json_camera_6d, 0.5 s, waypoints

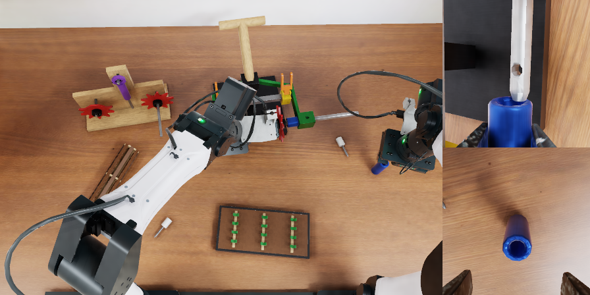R 382 24 821, 5 24 97, 97 24 -11, 51. L 42 -46 826, 28 -11 95, 14 99 8, 22. Camera 881, -2 -37 -93
{"right": {"position": [0.382, 0.024, 0.821], "rotation": [0.254, -0.943, 0.216, 0.966, 0.236, -0.105], "gripper": 0.051}, "left": {"position": [0.042, -0.046, 0.826], "rotation": [0.949, -0.109, -0.296, 0.138, 0.987, 0.077], "gripper": 0.022}}

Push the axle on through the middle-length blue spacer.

{"right": {"position": [0.381, 0.024, 0.821], "rotation": [0.255, -0.942, 0.218, 0.966, 0.237, -0.105], "gripper": 0.051}, "left": {"position": [0.074, -0.045, 0.827], "rotation": [0.949, -0.117, -0.293, 0.141, 0.988, 0.062], "gripper": 0.012}}
